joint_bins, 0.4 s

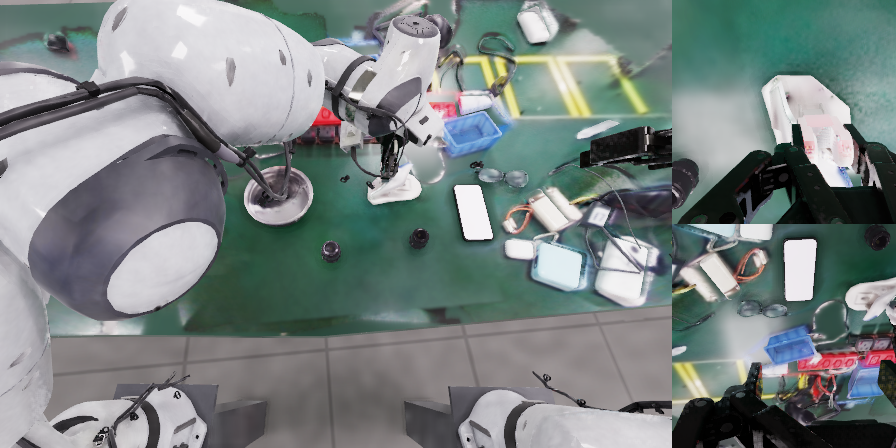R joints -4 -61 -6 -162 0 126 -11, 348 -376 374, 44 4 -90, -1 100 4, 88. L joints -37 39 -3 -89 2 128 48, 540 -120 92, 0 0 -100, 100 -3 0, 36. Camera 83 -11 722, 44 1 -90, 1 -100 -1

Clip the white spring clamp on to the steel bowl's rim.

174 196 102 157 182 136 121 255 145 83 120 97 110 129 158 0
